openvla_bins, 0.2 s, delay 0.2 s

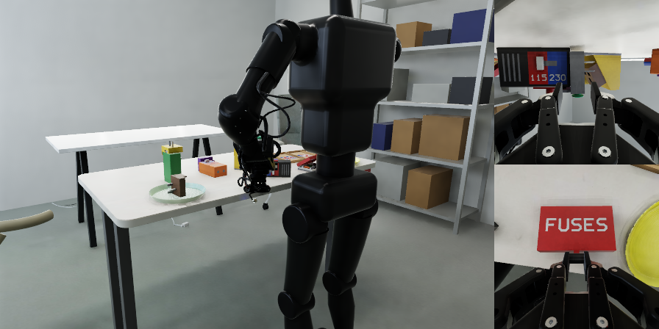R 307 -60 1468, -5 96 27, 70 -16 70, 22. L 46 7 1299, 5 0 100, -100 -1 5, 38. Camera 369, 0 -97 -23

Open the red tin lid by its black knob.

112 120 141 125 129 125 0 128 128 128 128 128 128 110
